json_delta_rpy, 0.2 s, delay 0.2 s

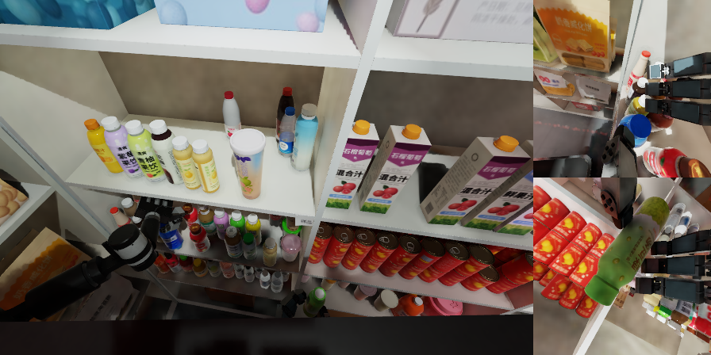R 252 -166 76, 86 -50 -10, -51 -86 -6, 27, tips -112 -60 135, -119 -122 124, -81 -124 122, -49 -131 117. L 505 397 191, -31 44 -84, 69 71 12, 53, tips -111 62 133, -115 122 138, -92 141 135, -67 159 126. Base. Camera 40 0 951, 68 -1 -74, -1 -100 0

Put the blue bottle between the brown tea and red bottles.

{"right": {"grip": 0.22}, "left": {"position": {"x": 2.4, "y": -2.9, "z": 0.6}, "rotation": {"roll": 0.0, "pitch": 0.9, "yaw": -4.2}}}
